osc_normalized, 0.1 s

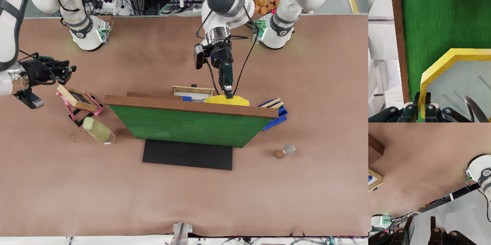R 426 -383 395, -64 35 -68, -57 -81 13, 26. L 544 168 393, 98 13 -13, -13 1 -99, 8. Camera 870 30 1042, -34 -1 -94, 0 100 -2

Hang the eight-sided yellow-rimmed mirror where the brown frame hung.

[0.000, 0.000, 0.000, 0.000, 0.000, 0.000, 0.40, 0.014, -0.001, 0.000, 0.000, 0.000, 0.000, 0.99]
